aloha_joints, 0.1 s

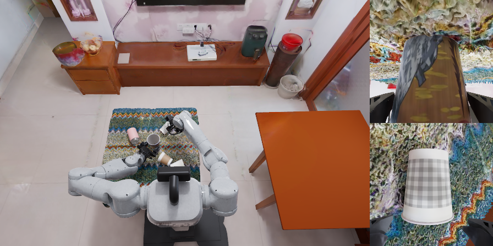R joints -42 -86 45 -60 -54 -11 63, 575 56 92, 35 36 -86, 59 63 50, 76. L joints 37 -23 16 -103 113 15 -16, 439 175 57, 76 -44 -47, 49 87 -1, 69. Camera -163 -47 1362, 51 0 -86, -1 -100 -1
[0.642, -0.400, 0.275, -1.803, 1.975, 0.267, -0.287, 0.88, -0.726, -1.508, 0.778, -1.054, -0.950, -0.198, 1.105, 0.96]

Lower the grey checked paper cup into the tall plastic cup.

[0.642, -0.400, 0.275, -1.803, 1.975, 0.267, -0.287, 0.85, -0.703, -1.557, 0.759, -0.930, -0.970, -0.221, 1.039, 0.93]
